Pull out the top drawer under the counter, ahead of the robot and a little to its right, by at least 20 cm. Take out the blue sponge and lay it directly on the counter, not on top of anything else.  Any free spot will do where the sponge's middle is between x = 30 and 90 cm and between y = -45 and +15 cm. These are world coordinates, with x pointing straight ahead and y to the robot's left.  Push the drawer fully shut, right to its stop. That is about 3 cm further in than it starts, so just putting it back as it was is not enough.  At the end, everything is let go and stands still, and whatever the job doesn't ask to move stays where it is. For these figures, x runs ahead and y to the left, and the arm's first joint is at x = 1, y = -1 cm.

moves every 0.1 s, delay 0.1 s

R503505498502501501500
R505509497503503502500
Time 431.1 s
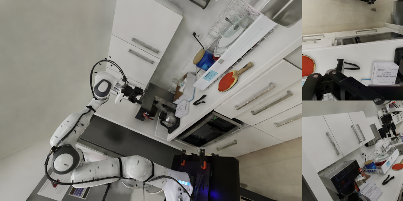C509 R429528450490599505416489553088e348466365

R513523493508507504500
R519534489512511506500
R526549483517515509493
R531559479521518511493
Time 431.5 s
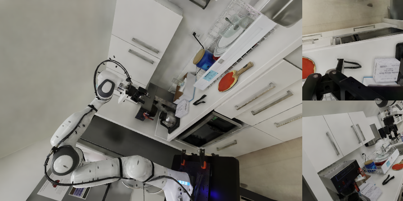C509 R434536448486598514422480559086e349466364

R534565476523519512492
R535568476524520512500
R536569477523521512494
R538570478523521511500
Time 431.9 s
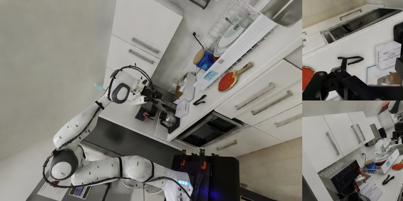C509 R443553442480591537437459566078e352466363

R541571478522521510492
R543573477521521509500
R545574477520521508494
R547576478518521508500
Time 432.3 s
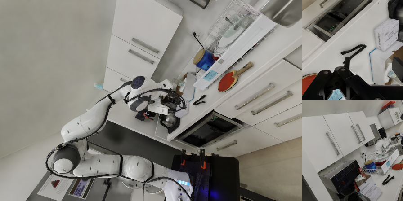C509 R453573434481575564459435564069e364466369

R549579477517521507493
R551582477516520507495
R555585474516520505493
R558589471515520505500
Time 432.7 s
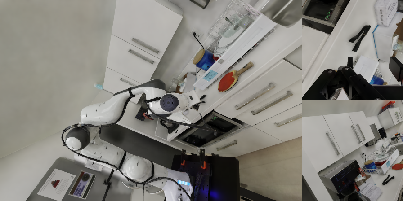C509 R466595427497556583482418555061e388473387

R558593469515520504493
R556593470516520503500
R555592471516520502493
R554590472516521502500
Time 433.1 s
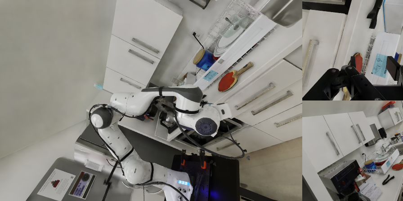C509 R481621418516544588498411545052e414493397

R554587474516521501493
R554584475516520501500
R552579487515517500495
R551575497514515499500
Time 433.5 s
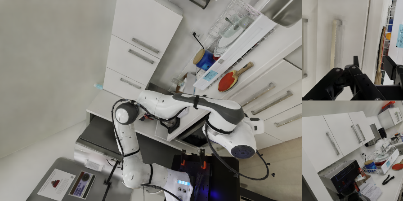C509 R493643411533534588508406533045e430514394

R545563513511510499500
R540552524508506500500
R531535524505503500500
R526524520503502500500
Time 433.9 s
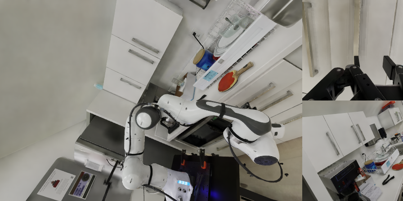C509 R503661414543526587510403524043e437534389

R519513510
R514507502
R511504498
R509503497
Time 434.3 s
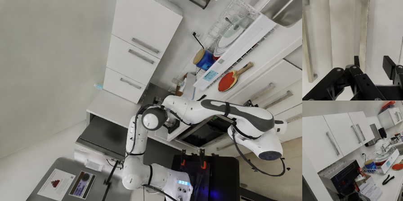C509 R506665419543524587510403522043e437540390

R508503497
R506503497
R504502498
R502501499
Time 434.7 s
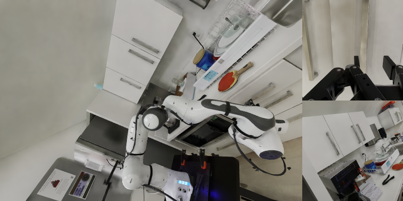C509 R508666418544524587511403522043e437541390

hold
hold
hold
hold
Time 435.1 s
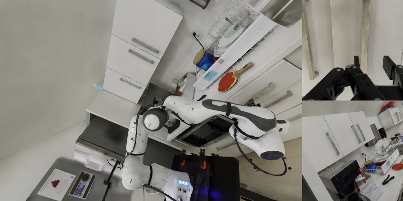C509 R509666418544524586511403521043e437542390

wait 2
R503503506
R506506512
R511511523
R515516532
R515516533500499500495
R513515530500499501495
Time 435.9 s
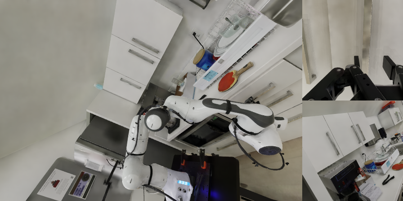C509 R513668425545523586511403521041e437544391

R508511520
R504508511
R501505504
R499504501
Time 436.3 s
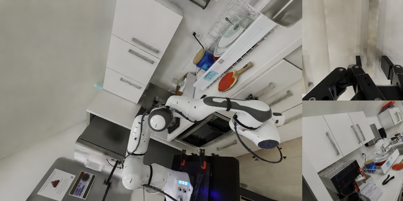C509 R515670430545523586511403520038e437547392

R498503501
R498503501
R499501501499499500463
R499500501499499500463
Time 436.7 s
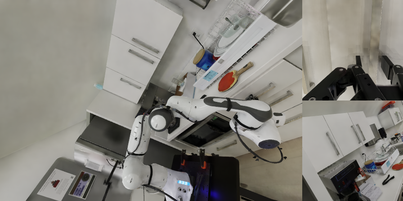C509 R515671430545524586512403521034e437547393

R499500501499499500467
R499499500500499500477
R499502499499500500485
R499501499499500500485
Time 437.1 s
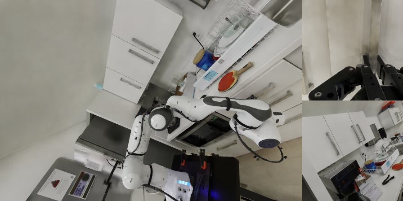C509 R515671430544524587511403521015e437547393

R499501499499500500485
R499501499
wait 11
R497501495
R495501491
R488501478
R482501466
R473501448
R466501434
R461501423
R459501419
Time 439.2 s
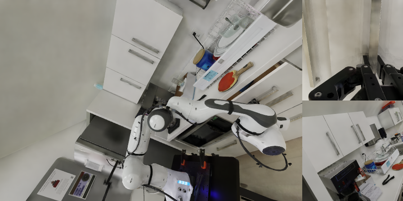C509 R509671419543524587511403521015e437547389

R459501418
R460501420
R462501423
R463501425
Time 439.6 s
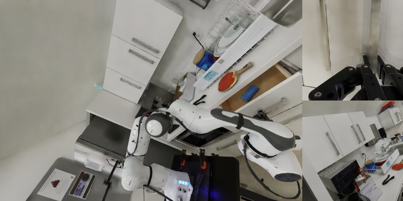C509 R498671398543524587511403521015e438547379

R464501427
R464501427
R467501432
R469501437
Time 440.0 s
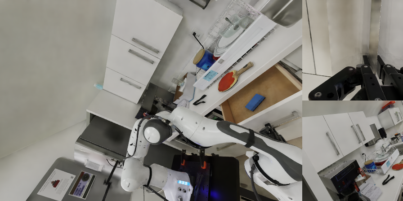C509 R489671381543525587512403522015e437547371

R475500448
R480500458
R486500469
R490500476
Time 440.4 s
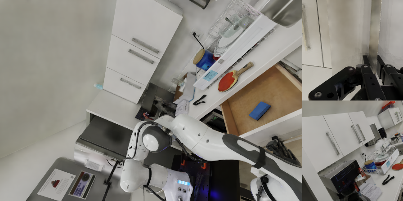C509 R482671366544526586512404523015e436549363

R494500484
R496500488
R497500491
R498500491
